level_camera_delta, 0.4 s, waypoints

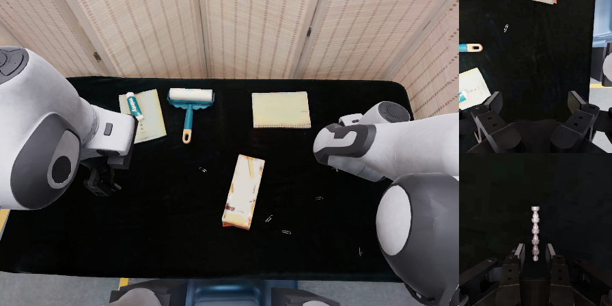R 357 838 308, -1 100 0, 98 0 21, 29. L -243 546 195, 1 100 1, -6 1 -100, 85. Camera 869, -1 92 38, 100 1 0

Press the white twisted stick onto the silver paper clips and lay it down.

R500509501500500500501
